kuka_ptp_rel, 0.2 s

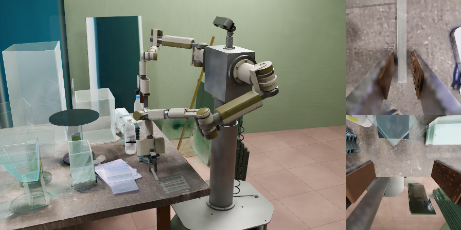R joints 4 46 -112 -86 -91 -113, 424 -286 253, 0 0 -100, 0 -100 0, 83. L joints 22 92 -50 119 -91 37, 497 134 16, 2 31 -95, 100 -5 0, 23. Camera 945 1676 913, -32 -88 -34, -94 34 0

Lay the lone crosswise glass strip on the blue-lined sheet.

R: GRIP(83.9)
L: PTP_REL {A1 0.03, A2 0.06, A3 0.13, A4 -0.01, A5 0.02, A6 -0.04}
L: GRIP(3.2)
